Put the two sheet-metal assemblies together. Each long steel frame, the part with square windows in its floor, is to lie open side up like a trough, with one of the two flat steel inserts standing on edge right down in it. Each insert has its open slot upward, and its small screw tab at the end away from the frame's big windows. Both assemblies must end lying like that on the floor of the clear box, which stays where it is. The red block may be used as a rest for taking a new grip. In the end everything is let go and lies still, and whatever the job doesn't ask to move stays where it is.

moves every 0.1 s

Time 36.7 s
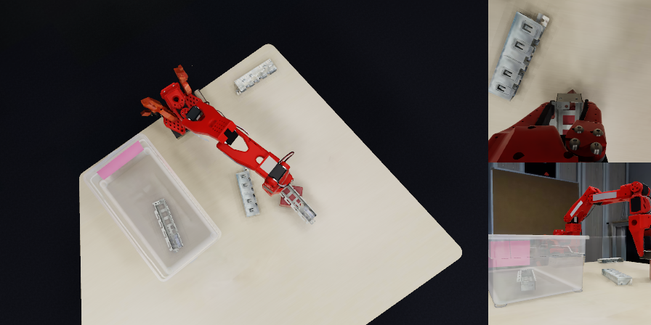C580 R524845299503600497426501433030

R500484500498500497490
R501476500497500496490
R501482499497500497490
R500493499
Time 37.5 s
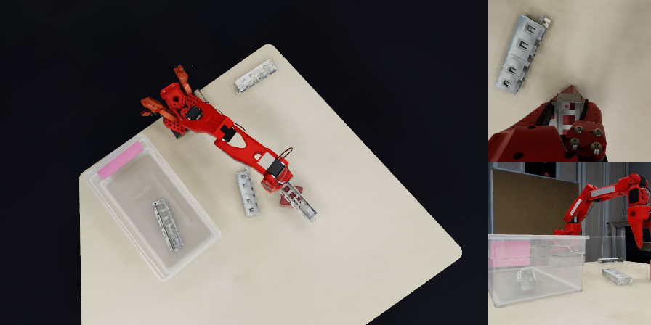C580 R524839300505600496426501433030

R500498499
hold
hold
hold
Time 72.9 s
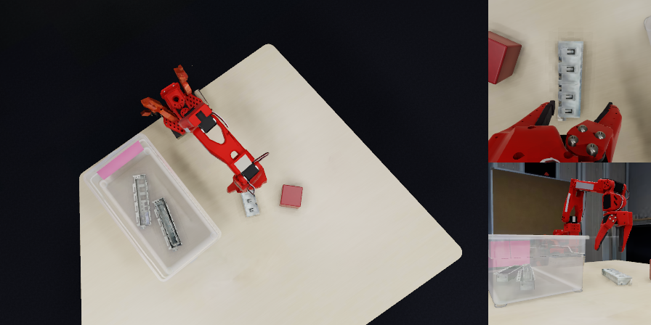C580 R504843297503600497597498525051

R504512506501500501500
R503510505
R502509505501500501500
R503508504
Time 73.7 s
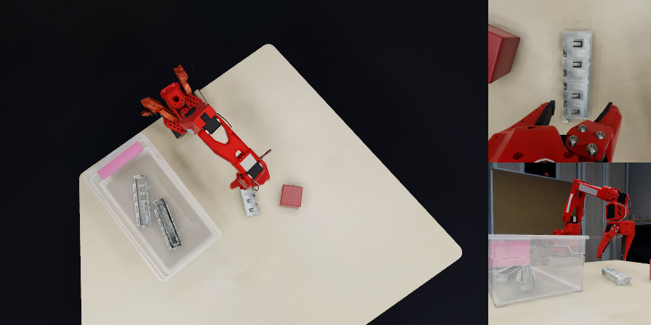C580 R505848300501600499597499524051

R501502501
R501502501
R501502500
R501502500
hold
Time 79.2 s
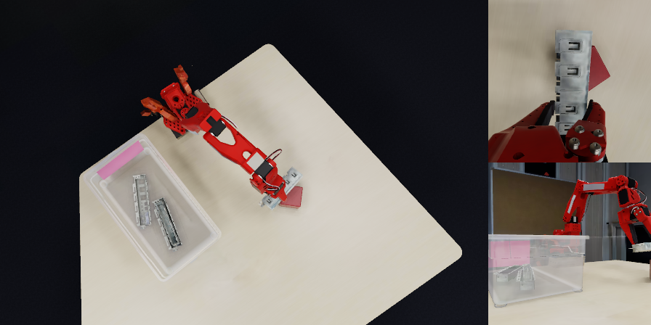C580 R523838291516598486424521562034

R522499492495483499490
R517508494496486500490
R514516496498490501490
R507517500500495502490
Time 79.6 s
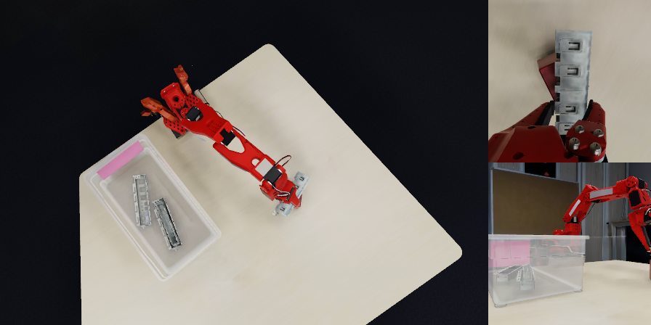C580 R529841288519597483416525548034

R502512503501497502490
R501508504501498501518
R501505504501499501518
R500504504501499501515
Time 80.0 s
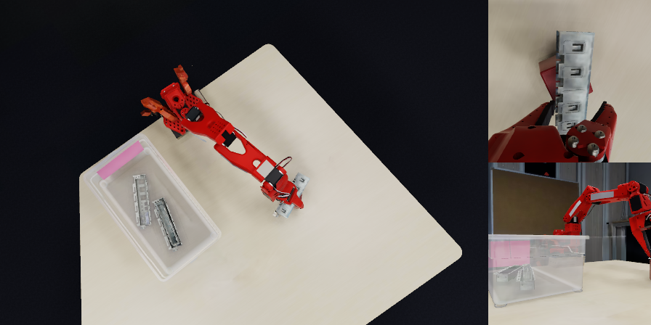C580 R529843288518597484415524547048

R501503503
R501504504
R501504503
R500504502
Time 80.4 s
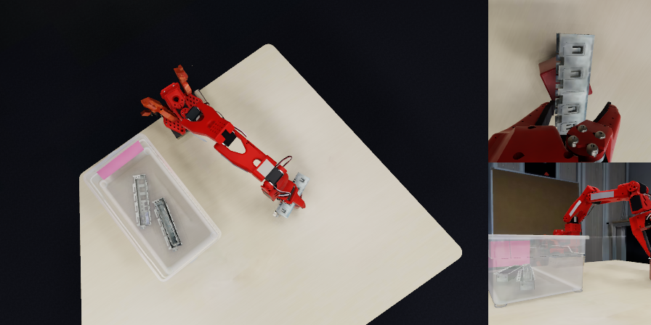C580 R529843288518597484415524546050

R502498509496499494500
R503492515491498486500
R503488519489498483500
R502491518490499482500
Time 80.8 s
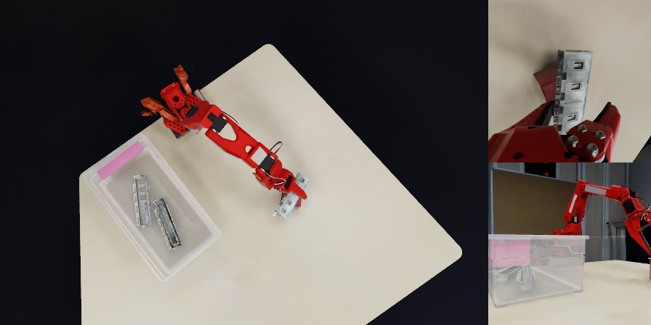C580 R531841293536590473419544538050

R501496514491499483500
R502498510491500483500
R502500509492500484500
R502501508493500484500
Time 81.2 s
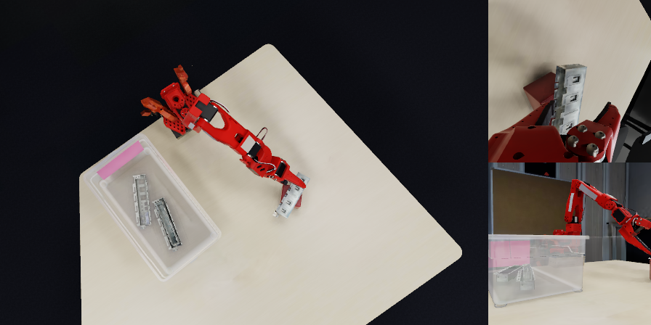C580 R532840297556574462432567529050

R501503508493500484500
R500504508494500484500
R499506509495500485500
R500505508495500484500
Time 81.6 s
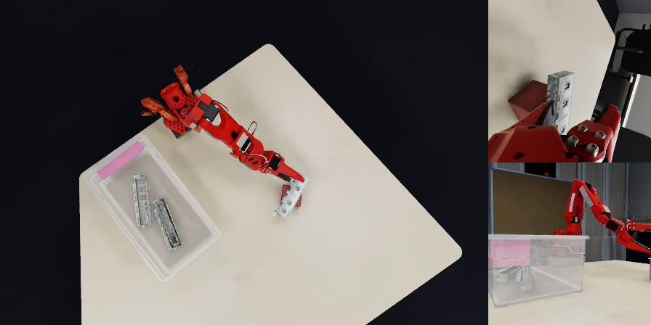C580 R533839300574550455452586518050

R499508508495500484494
R499508506495500484494
R498510504495500485500
R499510502495501484500
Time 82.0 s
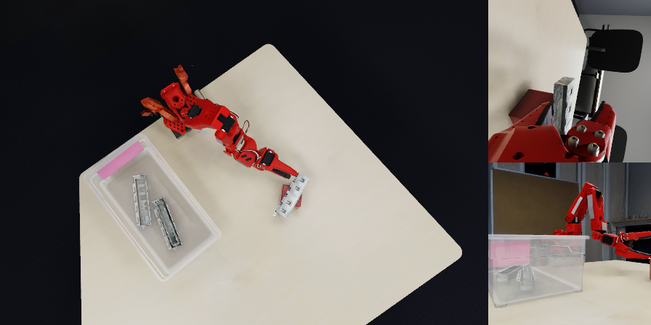C580 R532841302583527451474596509045

R499510501496501485500
R500508501496500485500
R499507500498500488500
R500505500500500494500
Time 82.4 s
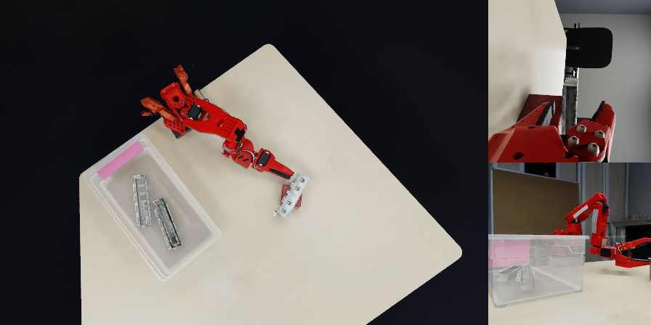C580 R532844303586510450491600503045

hold
hold
hold
hold
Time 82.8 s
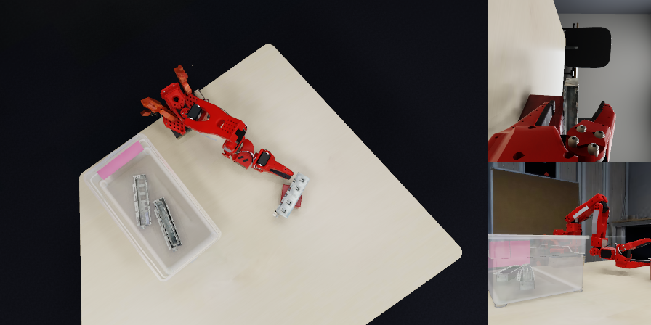C580 R532844303586509450492600503045

hold
hold
hold
R507499493500501500500
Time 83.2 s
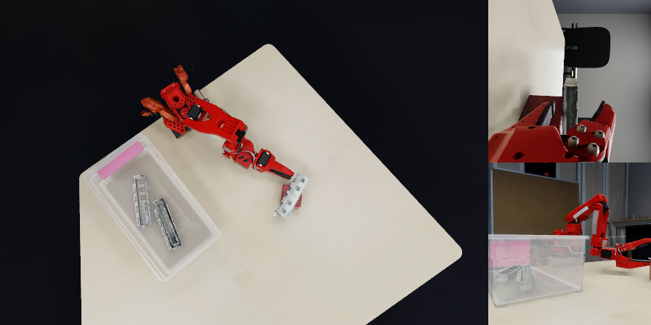C580 R532844303586508450492600503045

R514499488
R512498489
R504495494498501497500
R500494498497501496500
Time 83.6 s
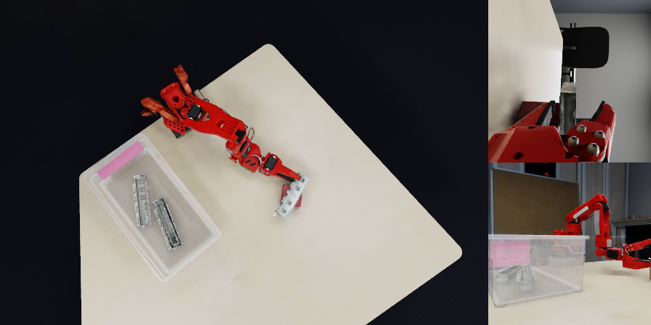C580 R536843300586506450494600502045

R499492498497501496500
R499492498497501497500
R499495498498501498461
R499499499499501500461
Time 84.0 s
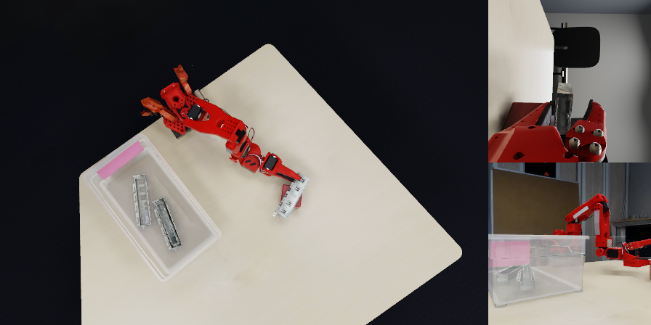C580 R536841300586502449498600500034

R499499499500501501472
R499498498500501500488
R499500499499501500488
R498500498500501501488
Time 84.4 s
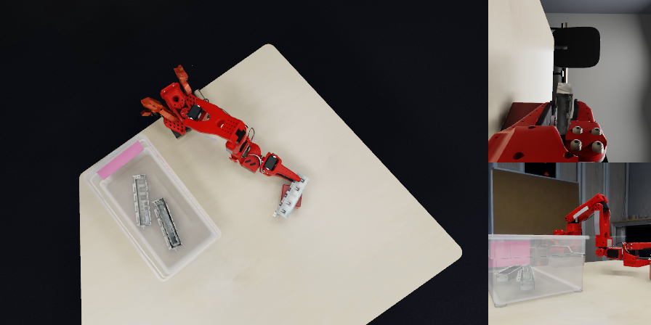C580 R536841300586501449498600500019

R499490499
R499481499
R500485499
R499494499
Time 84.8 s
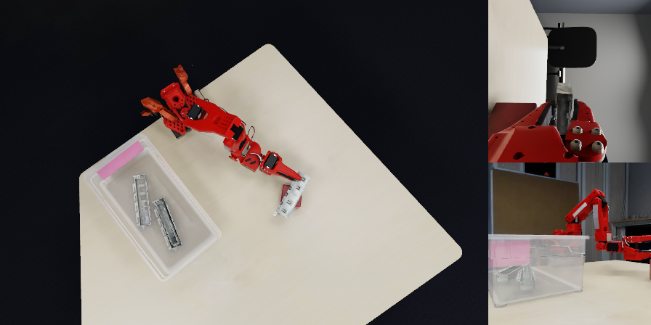C580 R536837300586501450499600499019

R499500499
hold
R500499498
R500499498
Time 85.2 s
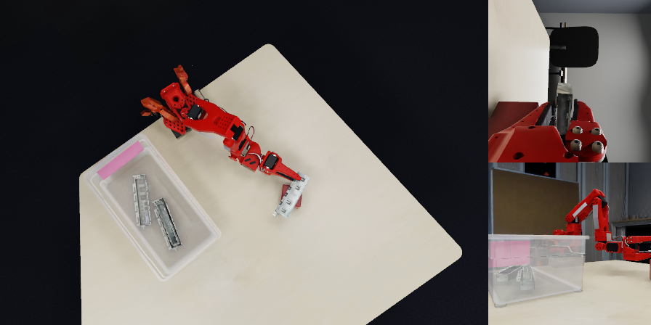C580 R536837300586502449498600500019

hold
hold
hold
hold
R489493492497505506490
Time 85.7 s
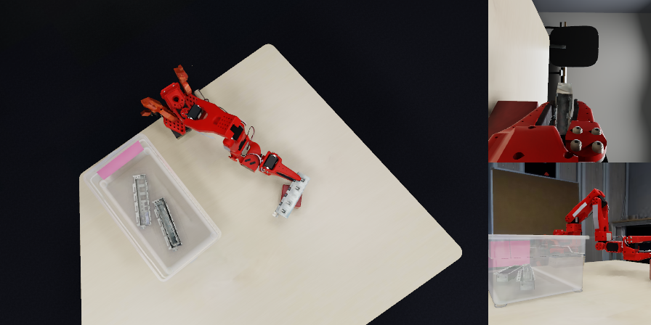C580 R535836299586503448497600500019

R478485484494509512490
R483488487495507508490
R483489489496507509490
R476487487494509514490
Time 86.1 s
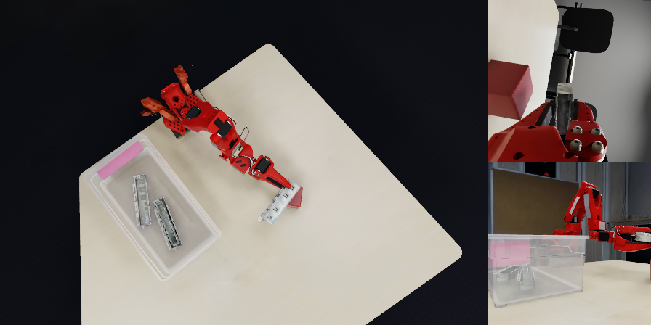C580 R528831293578511438481598494019

R482488489495507508490
R482489491496506508490
R475487489496508514490
R481488491497507509490
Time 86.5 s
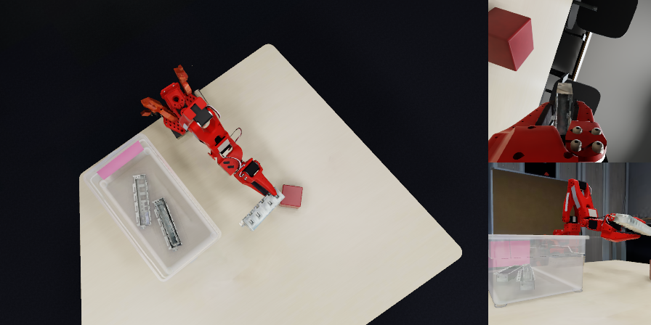C580 R519826289569519430466594492019

R481487493497506509490
R474487492497508514490
R480487493496506509490
R480488494497506510490
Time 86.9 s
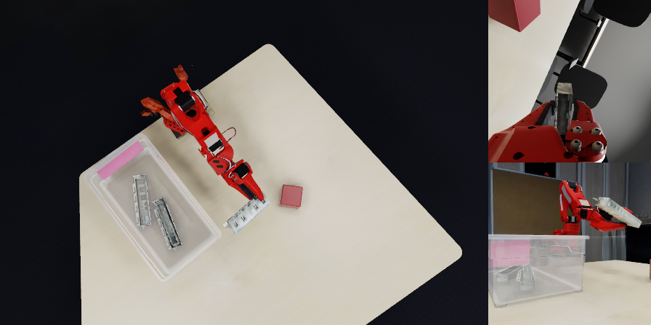C580 R511822286559527423451587493019

R473489493499508516490
R467485491497510516490
R468486491497509516490
R468491492499509516490
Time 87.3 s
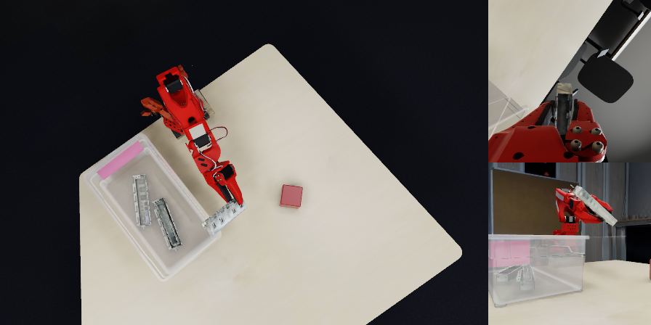C580 R497820283540541418431572502019

R468492493500509516490
R466494495501508517490
R466496496502508517490
R466497498503508516490
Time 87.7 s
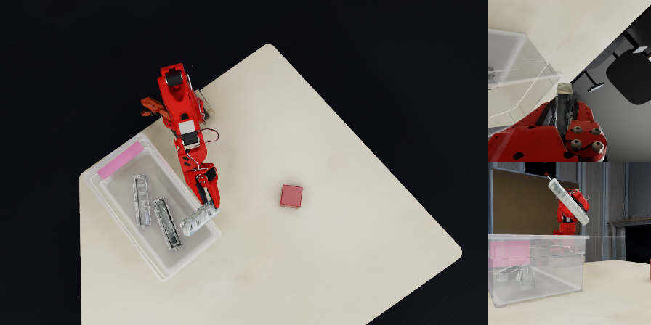C580 R483819282519553417416552514019

R465498500505507516490
R465498503506507516490
R465498505507506516490
R468502506510504515490
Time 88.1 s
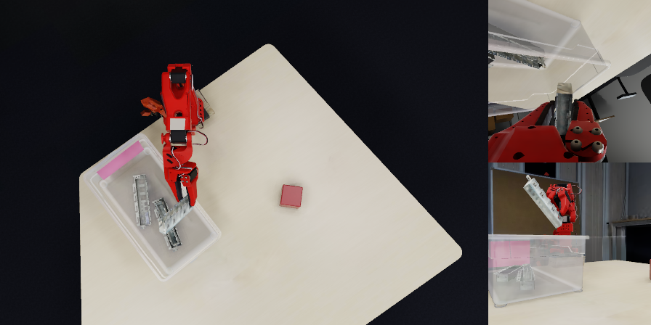C580 R469820284499564424408529526019

R470505507511503514490
R473508508513500514490
R475511508515498513490
R479512507515496511490
